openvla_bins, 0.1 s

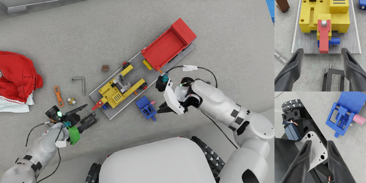R 74 50 916, -61 33 72, 35 -70 62, 18. L -157 66 943, 66 -53 53, 65 76 -5, 41. Camera 1023, 1 -9 -100

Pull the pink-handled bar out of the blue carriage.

126 127 129 123 125 136 107 128 128 128 128 128 128 255
